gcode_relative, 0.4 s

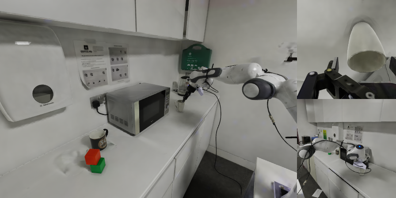R 757 -354 112, 44 13 -89, -31 95 -2, 87. Camera 301 697 549, 60 -72 -36, -77 -64 0

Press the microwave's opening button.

G91 G1 X-8.6 Y47.1 Z11.6 A3.8 B-11.4 C0.8 S35.3
